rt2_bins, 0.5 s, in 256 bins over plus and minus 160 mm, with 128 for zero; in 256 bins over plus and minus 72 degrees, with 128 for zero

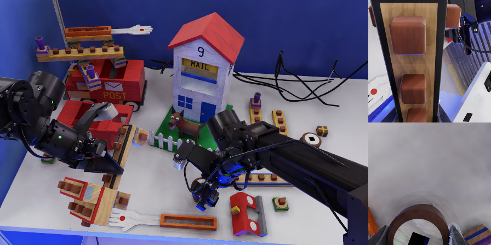R 404 -78 57, 19 35 -92, 88 -48 0, 51. L 365 108 185, 0 -71 -71, -50 -61 61, 31. Camera 8 -6 701, 68 -4 -73, -2 -100 3

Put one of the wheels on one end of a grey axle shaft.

0 142 161 189 147 94 157 227 128 128 128 128 128 128 255
